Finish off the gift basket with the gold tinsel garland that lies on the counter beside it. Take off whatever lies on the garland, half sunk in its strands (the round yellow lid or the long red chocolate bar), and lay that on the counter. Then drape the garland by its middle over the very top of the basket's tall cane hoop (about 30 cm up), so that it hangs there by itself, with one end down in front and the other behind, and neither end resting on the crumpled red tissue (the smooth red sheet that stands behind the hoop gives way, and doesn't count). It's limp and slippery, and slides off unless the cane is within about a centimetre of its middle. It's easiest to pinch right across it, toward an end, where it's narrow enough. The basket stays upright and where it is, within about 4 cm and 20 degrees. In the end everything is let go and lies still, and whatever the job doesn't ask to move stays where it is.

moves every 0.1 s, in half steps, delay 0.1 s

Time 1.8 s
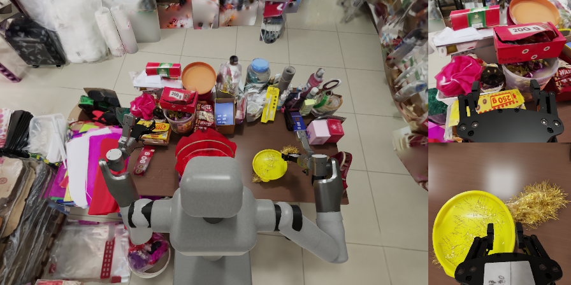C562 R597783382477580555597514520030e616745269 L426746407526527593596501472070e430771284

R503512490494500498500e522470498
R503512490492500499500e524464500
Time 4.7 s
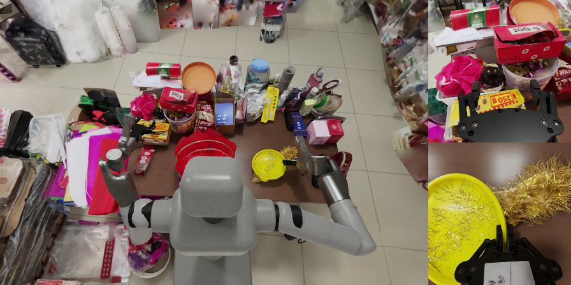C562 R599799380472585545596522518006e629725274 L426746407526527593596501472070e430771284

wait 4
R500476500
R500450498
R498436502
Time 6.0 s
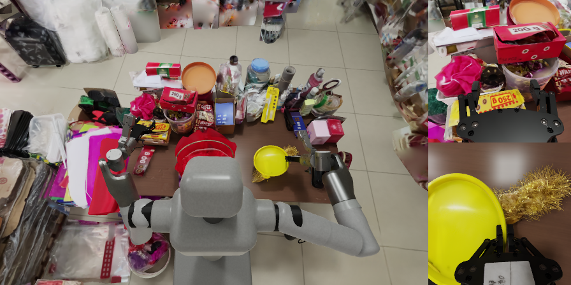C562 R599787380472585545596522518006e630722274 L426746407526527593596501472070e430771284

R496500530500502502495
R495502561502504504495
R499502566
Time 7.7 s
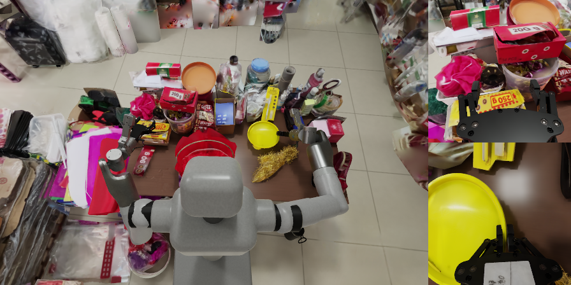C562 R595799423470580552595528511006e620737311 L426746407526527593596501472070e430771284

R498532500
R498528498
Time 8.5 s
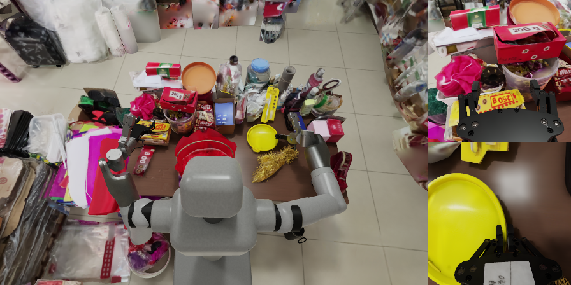C562 R595807423470580552595528511006e619738312 L426746407526527593596501472070e430771284

R498508500500500500516
R498502500500500500516
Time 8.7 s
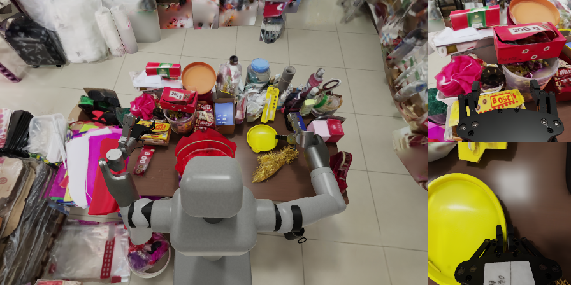C562 R595808423470580552595528511008e619738312 L426746407526527593596501472070e430771284

R498500500500500500513
hold
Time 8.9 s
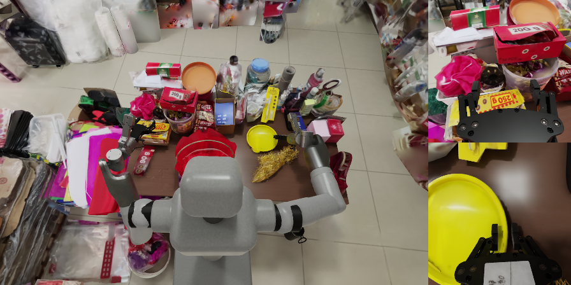C562 R595808423470580552595528511021e619738312 L426746407526527593596501472070e430771284

hold
hold
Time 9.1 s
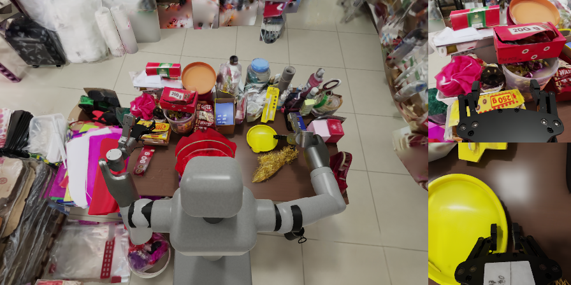C562 R595808423470580552595528511021e619738312 L426746407526527593596501472070e430771284

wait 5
R500462500
R500424498
R508430497504486496500
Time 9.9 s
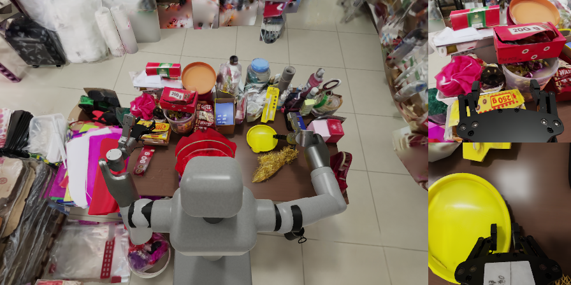C562 R594802422470581551595529510021e621736311 L426746407526527593596501472070e430771284

R507458491503474490500
R511482483499468486506
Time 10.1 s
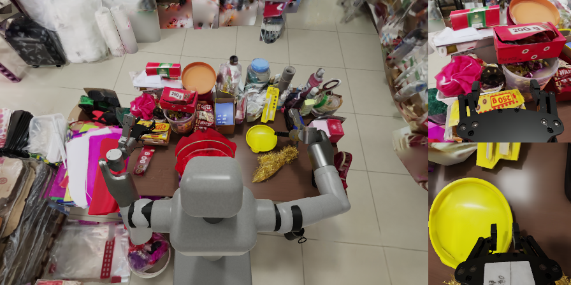C562 R595797421468581549595526520021e622733311 L426746407526527593596501472070e430771284

R509484485501466484506
R513488487501466484507
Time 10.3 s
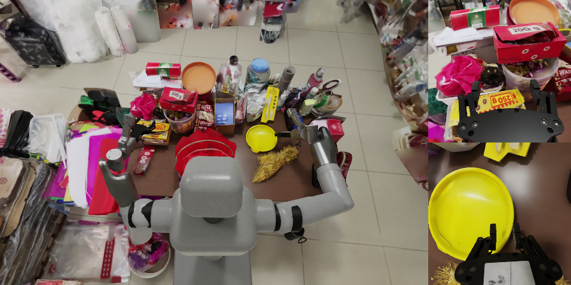C562 R595796420466583545592521533026e624730312 L426746407526527593596501472070e430771284

R511490485501466486500
R513492485501466486505
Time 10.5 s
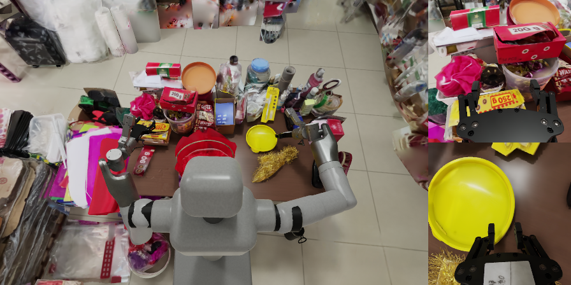C562 R596795418464584540588516545029e624727314 L426746407526527593596501472070e430771284

R513494485501466486500
R511494485501466484506
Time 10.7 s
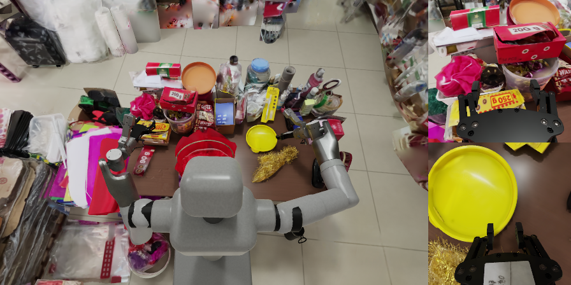C562 R596795416464586536582511556032e625724315 L426746407526527593596501472070e430771284

R511496485501466484500
R511496485501466486506
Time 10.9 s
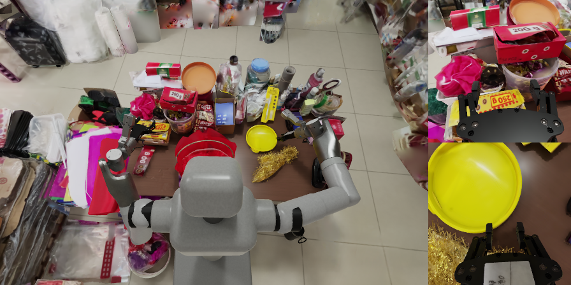C562 R597795414464588531574507567035e625722316 L426746407526527593596501472070e430771284

R513498483501466486500
R511498483499466486505
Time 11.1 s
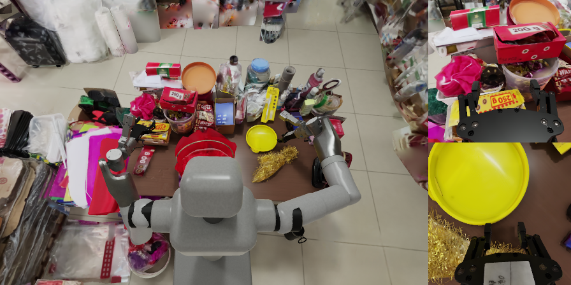C562 R598795413465590527565503576038e625721317 L426746407526527593596501472070e430771284

R511498483499466486500
R509496485501464486506
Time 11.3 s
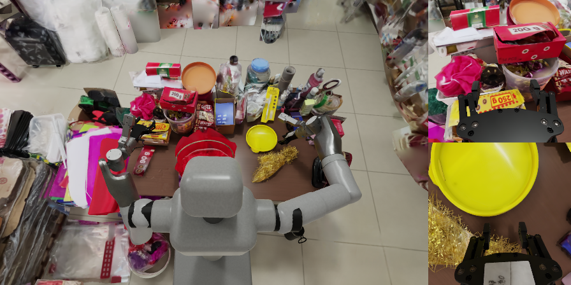C562 R599794411467592522555500584041e625720318 L426746407526527593596501472070e430771284

R509498483501464486500
R507498485501466486506
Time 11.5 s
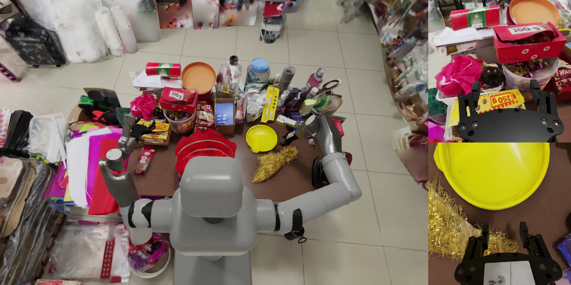C562 R600794409469593518543497590045e625719319 L426746407526527593596501472070e430771284

R507498483501466486500
R507498483501464486505
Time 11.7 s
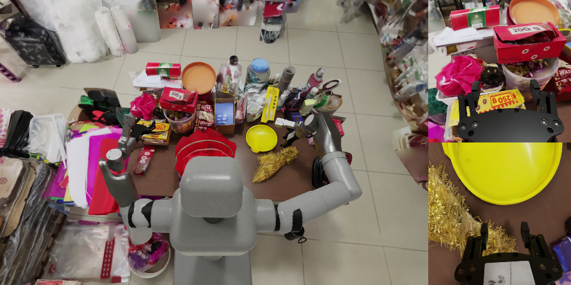C562 R600794407472595514530495595048e625718319 L426746407526527593596501472070e430771284

R509498483499464486500
R507498483499464486506
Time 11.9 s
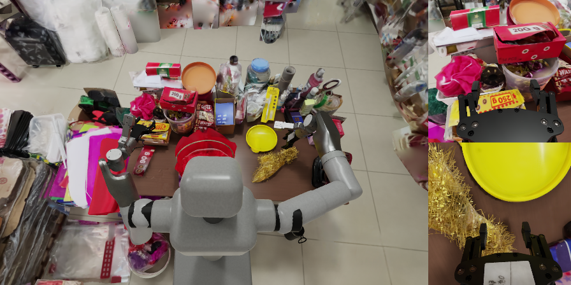C562 R601794405475596510517494598050e624717320 L426746407526527593596501472070e430771284

R507498483501466486500
R507498481501466486506e504476504
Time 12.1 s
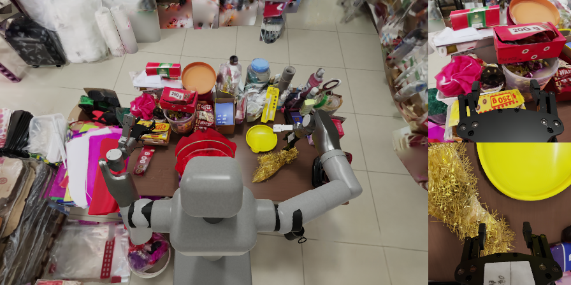C562 R601794404479597508503493600054e624716321 L426746407526527593596501472070e430771284

R509498481501464484500e504474504
R513494485501464484505
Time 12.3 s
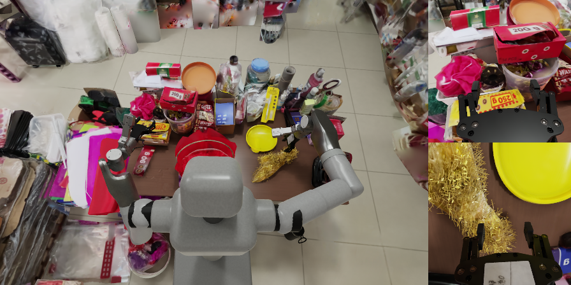C562 R602794402483598506490493599057e625714321 L426746407526527593596501472070e430771284

R509496483499464486500
R511498481501466486506
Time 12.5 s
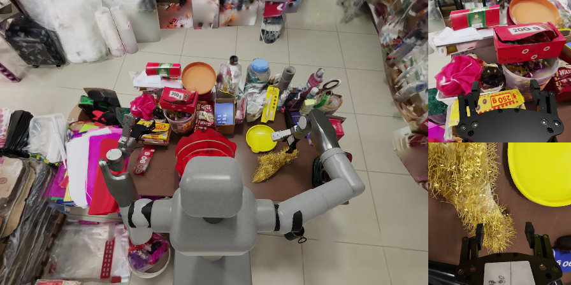C562 R603794400488599503476494597060e625713321 L426746407526527593596501472070e430771284

R509498481501466486500
R509498483499468486506
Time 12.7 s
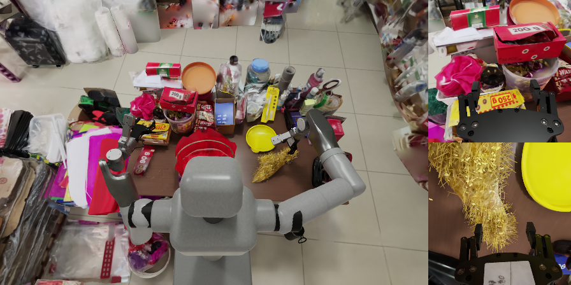C562 R603794399492600503463495593063e625712321 L426746407526527593596501472070e430771284

R507498485499472488500e502476500
R507498487501478490500e504474500
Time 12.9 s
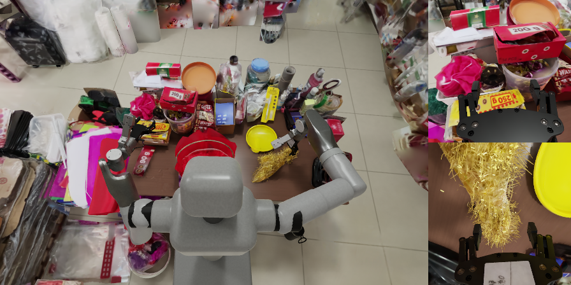C562 R603794397496600502453497588066e625711320 L426746407526527593596501472070e430771284

R511496489501478490500
R509496489501476490500
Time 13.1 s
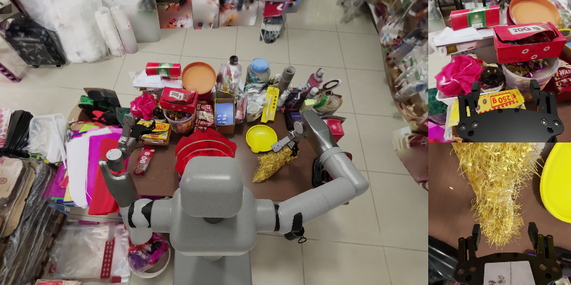C562 R604794396500600502446498584067e626709320 L426746407526527593596501472070e430771284

R507498489499478490500
R504498494500488494500
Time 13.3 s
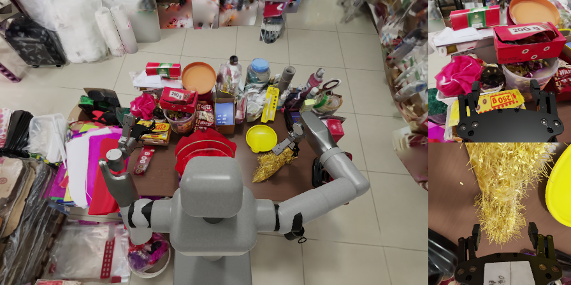C562 R605794395503600502439500579067e626708320 L426746407526527593596501472070e430771284

hold
hold
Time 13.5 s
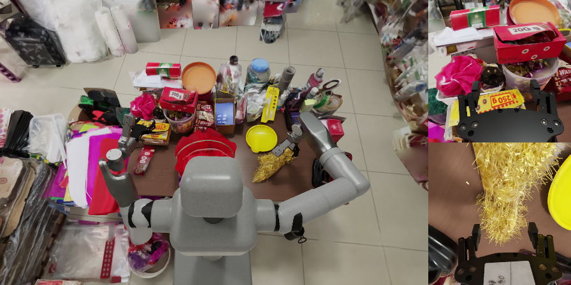C562 R604794395504600502438501578067e626708320 L426746407526527593596501472070e430771284

R504500500
R504500500
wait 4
